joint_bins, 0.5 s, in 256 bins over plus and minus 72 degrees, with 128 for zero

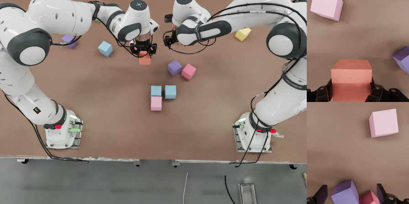R joints 23 17 22 -118 -11 135 39, 419 -112 139, 3 0 -100, 24 -97 1, 86. L joints -44 12 -10 -122 0 134 -52, 338 72 156, -4 -2 -100, -2 -100 2, 58. Camera -311 4 1156, 35 1 -94, 2 -100 -1

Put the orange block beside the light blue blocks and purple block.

120 146 123 156 126 118 103 255 118 133 122 134 131 127 108 120
